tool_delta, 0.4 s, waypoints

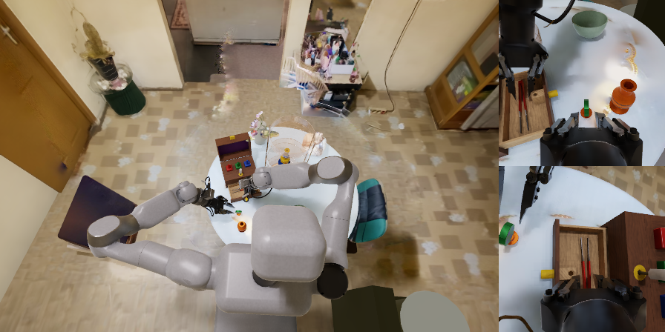R -19 1296 572, -28 93 25, -26 -32 91, 22. L -77 1272 437, 67 74 -2, -4 0 -100, 27. Camera 1331, 0 88 48, 100 0 0

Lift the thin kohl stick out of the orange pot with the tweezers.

R501501506500500499501 L500500500500500500501
